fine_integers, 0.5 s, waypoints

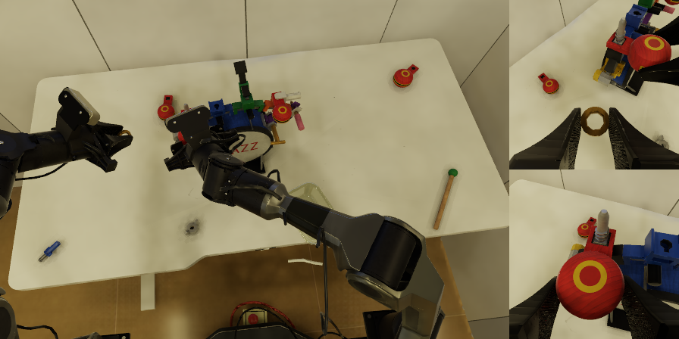R 386 84 205, 71 30 -64, 40 -92 1, 58. L 383 220 239, 50 -58 -64, -76 -65 -1, 26. Camera -7 -15 868, 43 -3 -90, -7 -100 -1
38628,8357,20500,-26450,-5532,-12524,5770,38327,22034,23922,23288,-10791,10951,2623

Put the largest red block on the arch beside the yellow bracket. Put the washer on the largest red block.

38613,8361,20349,-26535,-5443,-12446,7244,38336,22039,23925,23290,-10793,10954,0
